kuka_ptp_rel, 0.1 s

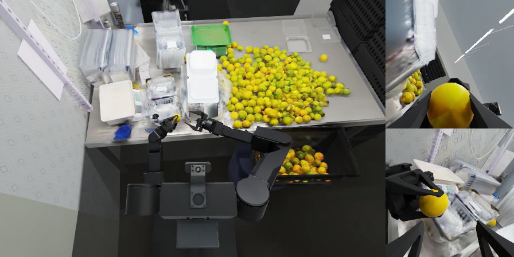R joints -64 35 88 -101 -41 -5 -3, 463 35 407, 43 90 -6, 82 -36 44, 62. L joints 12 -1 3 94 100 -7 -52, 471 99 392, 57 -74 36, -40 14 91, 38. Camera -123 24 1403, 46 -1 -89, 0 -100 1

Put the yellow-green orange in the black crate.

R: PTP_REL {A1 0.16, A2 3.13, A3 -0.55, A4 -3.22, A5 -2.88, A6 -2.67, A7 4.15}
R: GRIP(63.3)
L: PTP_REL {A1 1.01, A2 -3.59, A3 0.72, A4 1.22, A5 -1.97, A6 3.83, A7 -0.50}
L: GRIP(33.2)
